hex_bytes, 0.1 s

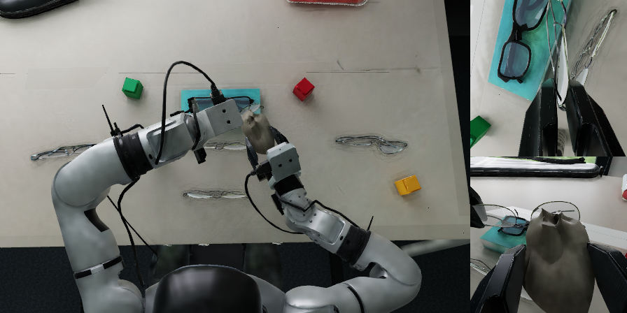R 58 745 179, -42 23 88, 90 0 43, 48. L -44 753 199, 23 92 32, 38 22 -90, 7. Camera 861, 1 98 18, 100 -1 0

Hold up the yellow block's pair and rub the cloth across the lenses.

7FA8047F08008008009087EA7EB7FE7E6804808FFF
